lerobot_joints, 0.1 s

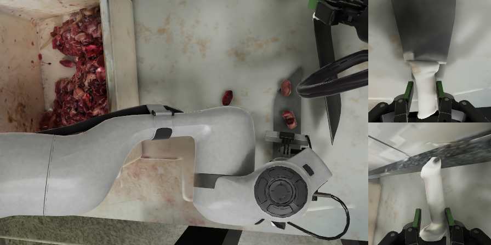R joints -48 83 60 -115 32 194 -63, 638 -80 86, 47 63 -62, 15 -75 -65, 42. L joints -142 -77 125 -137 92 123 -85, 248 0 26, -24 2 -97, -8 -100 0, 41. Camera 453 -14 841, -6 28 -96, -2 -96 -28
{"right_j1.pos": -48.4, "right_j2.pos": 83.4, "right_j3.pos": 60.2, "right_j4.pos": -115.5, "right_j5.pos": 31.5, "right_j6.pos": 194.4, "right_j7.pos": -63.3, "right_grip.pos": 46, "left_j1.pos": -141.6, "left_j2.pos": -77.4, "left_j3.pos": 124.7, "left_j4.pos": -137.2, "left_j5.pos": 91.7, "left_j6.pos": 122.8, "left_j7.pos": -85.1, "left_grip.pos": 45}

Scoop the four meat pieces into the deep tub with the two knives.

{"right_j1.pos": -48.4, "right_j2.pos": 83.4, "right_j3.pos": 60.2, "right_j4.pos": -115.5, "right_j5.pos": 31.5, "right_j6.pos": 194.4, "right_j7.pos": -63.3, "right_grip.pos": 3, "left_j1.pos": -136.9, "left_j2.pos": -74.0, "left_j3.pos": 122.7, "left_j4.pos": -141.7, "left_j5.pos": 91.9, "left_j6.pos": 122.9, "left_j7.pos": -86.0, "left_grip.pos": 1}
